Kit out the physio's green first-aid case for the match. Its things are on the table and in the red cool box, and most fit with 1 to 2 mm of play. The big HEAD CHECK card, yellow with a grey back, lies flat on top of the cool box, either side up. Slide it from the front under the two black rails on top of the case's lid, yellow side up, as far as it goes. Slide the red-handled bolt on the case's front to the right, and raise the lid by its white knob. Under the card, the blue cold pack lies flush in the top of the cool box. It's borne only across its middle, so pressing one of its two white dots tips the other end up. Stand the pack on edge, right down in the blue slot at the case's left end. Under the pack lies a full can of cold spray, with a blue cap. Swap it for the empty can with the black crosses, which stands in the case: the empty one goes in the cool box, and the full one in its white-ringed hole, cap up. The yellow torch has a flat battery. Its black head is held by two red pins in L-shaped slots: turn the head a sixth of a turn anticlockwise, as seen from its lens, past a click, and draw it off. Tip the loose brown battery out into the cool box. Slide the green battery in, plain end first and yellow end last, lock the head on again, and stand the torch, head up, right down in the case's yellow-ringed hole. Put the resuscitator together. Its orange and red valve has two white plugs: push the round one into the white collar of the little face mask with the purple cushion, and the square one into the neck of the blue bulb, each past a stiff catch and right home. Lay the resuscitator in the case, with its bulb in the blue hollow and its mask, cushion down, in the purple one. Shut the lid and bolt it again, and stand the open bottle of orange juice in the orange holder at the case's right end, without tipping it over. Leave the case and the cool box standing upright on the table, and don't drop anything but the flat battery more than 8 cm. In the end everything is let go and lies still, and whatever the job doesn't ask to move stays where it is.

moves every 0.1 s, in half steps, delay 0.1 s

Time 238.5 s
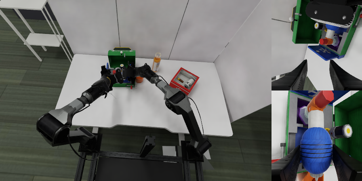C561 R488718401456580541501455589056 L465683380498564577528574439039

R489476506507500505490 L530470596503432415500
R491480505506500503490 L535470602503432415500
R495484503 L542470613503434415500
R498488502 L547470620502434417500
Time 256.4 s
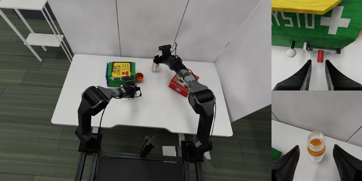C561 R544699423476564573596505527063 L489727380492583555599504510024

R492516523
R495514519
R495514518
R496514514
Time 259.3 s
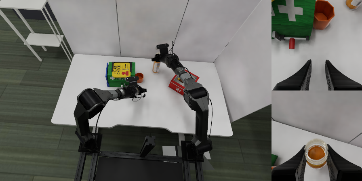C561 R543703428479568570597504526033 L506721372519586548598481495024

R482378497514496504490 L641408463507532442500
R460392482515490506490 L634396472513528439500
R440406467517486507490 L629386477517524438500
R424420454519482509490 L619376492524514435500
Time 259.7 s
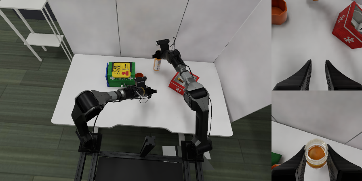C561 R542694427478569569596503527033 L527710365551575543586453479024

R419432447519482509490 L609374502528508435500
R442440467519488509490 L575402509523502453500
R446436468521488511490 L552418532530486462500
R443432463520486513490 L539432550534472465500
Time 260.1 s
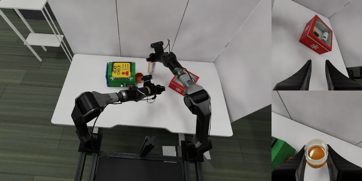C561 R531692418472568568593503536033 L543694364572552547568433469024

R438428454522484513490 L512470571537458479500
R429426447522484513490 L485504585535446493500
R426426442522482513490 L456546580530442515500
R428428441522482513490 L437572571522440528500
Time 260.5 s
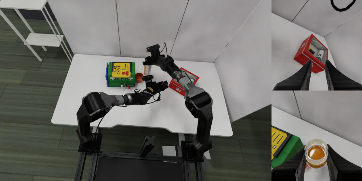C561 R522689410465565567590503543033 L544692372564535568568432471024

R446448455520486513490 L421592555514442539500
R460470470520490513490 L415598542509446546500
R476480486518494513490 L407602526506450552500
R486482498516498513490 L403604516502454555500
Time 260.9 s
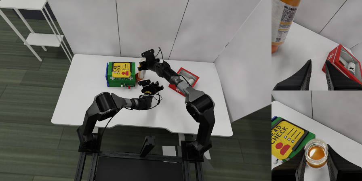C561 R514690402459562567586503550033 L531707379533541585587451490024

R491468503514500512490 L404596506500460555500
R493468505511500510490 L407588498496466552500
R493468503509500507490 L428566495498474540500
R493466503509500507490 L448548494499482530500
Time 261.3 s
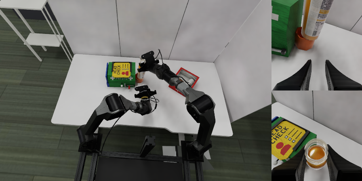C561 R514691402458560568586503551033 L518721379505548588597476508024

R495468503509500507490 L470524498501488518500
R495468503509500507490 L486508502502494510500
R495468503509500507490 L493500505503496505500
R495470503509500507490 L497498506504496503500
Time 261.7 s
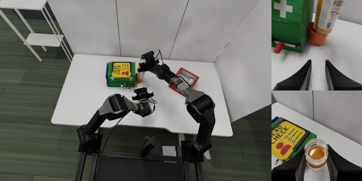C561 R513690402457559568586504551033 L511727377493550587598488515024

R497474504507500505490 L497498506504496503500
R500482502 L497496506504498503500
R500490500 L497498504
hold
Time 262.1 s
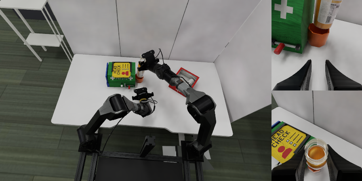C561 R513687403456556570586504551033 L511727378492549587598489516024

hold
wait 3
R498506500
R496510497
R494514497502500502490
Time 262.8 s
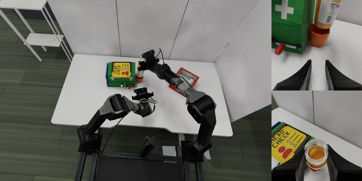C561 R513687403456556570586504551033 L511727378491548587598489516024

R493520495
R493518495
R494516497
R496514497
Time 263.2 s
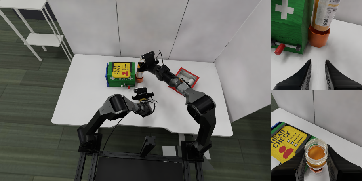C561 R512689402455555571586506550033 L511727378491548587598489516024

R499514496
R499514494
R501512494
R501508494
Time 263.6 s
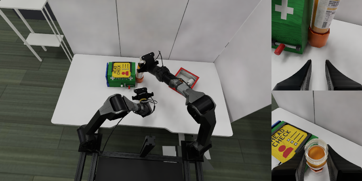C561 R512690402455555571586506550033 L511727378491548587598489516024

R501504496
R500504498
R500506498
R498508500
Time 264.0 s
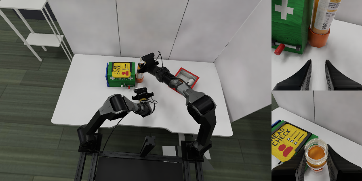C561 R512691401455555571586506550033 L511727378491548587598489516024

R498510502
R498508502
R498508502
R498508500
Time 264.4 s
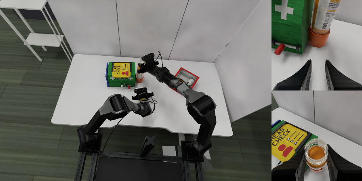C561 R512691402455554571586505550033 L511727378491548587598489516024

R498508500
R498508502
R498508500
R498508500
R498508500
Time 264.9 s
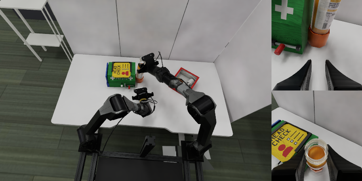C561 R512691402455554571586505551033 L511727378491548587598489516024

R500508502
R500508500
R500504500
hold
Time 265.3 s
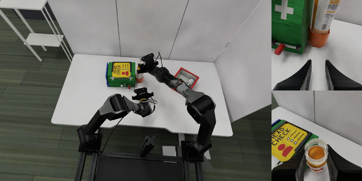C561 R512691402455555571586505551033 L511727378491548587598489516024

hold
R499504504496500497490
R497506506494500497490
R495508509493500495490
R495506509491500495490
R494506511491500495490
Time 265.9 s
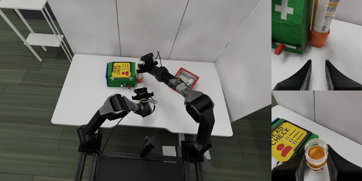C561 R512693402456556570586505551033 L511727378491548587598489516024

R495506509491500495490
R495510509491500495490
R495512509491500495490
R495516507493500495490
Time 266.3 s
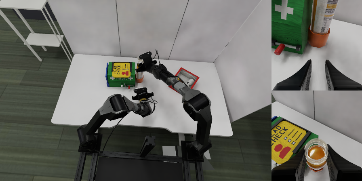C561 R511694404458560568586504550033 L511727378491548587598489516024

R495516505494500497490
R497518504
R500520502
R500518500
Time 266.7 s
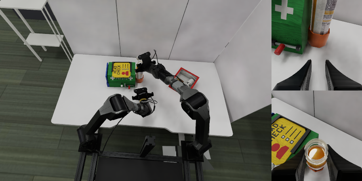C561 R510698405459563566587504550033 L511727378491548587598489516024

R500518500
R500516500
R500516500
R500512500
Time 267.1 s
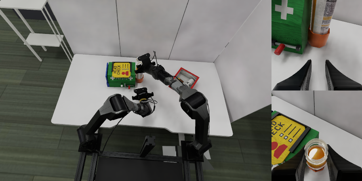C561 R510701405459564565586504550033 L511727378491548587598489516024

R500508500
hold
hold
hold
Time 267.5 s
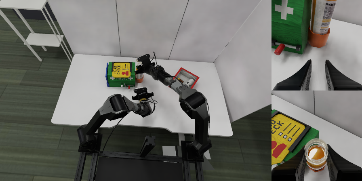C561 R510702405459564565586504550033 L511727378491548587598489516024

hold
R502502500500500500530
R502500500500500500530
R502502500498500500524
R505510495494500497506
R505512495495500495500
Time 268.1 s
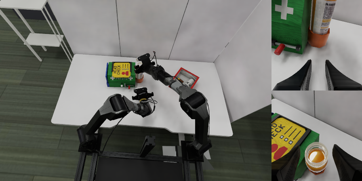C561 R509700406457561567586505550061 L511727378491548587598489516024

R505514493495500495500
R505512495495500495500
R510498487
R515486478
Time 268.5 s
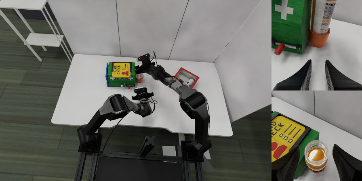C561 R509701405458563566586505550062 L511727378491548587598489516024

R521466465
R529458454
R530458450
R529460452
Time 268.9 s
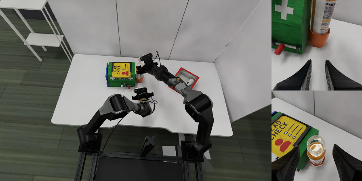C561 R513695400458563566586505550062 L511727378491548587598489516024

R522474461
R517484470
R511498481
R505506491
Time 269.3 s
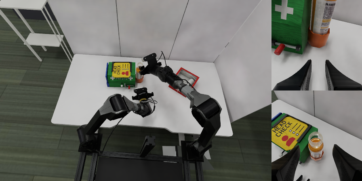C561 R516688395458562566587505550062 L511727378491548587598489516024

R503508494
R501510496
R501510496
R501508496
R501508496
R500504498
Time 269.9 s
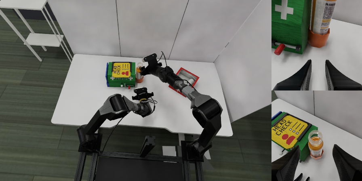C561 R517689394459563566587505550062 L511727378491548587598489516024

hold
hold
hold
hold
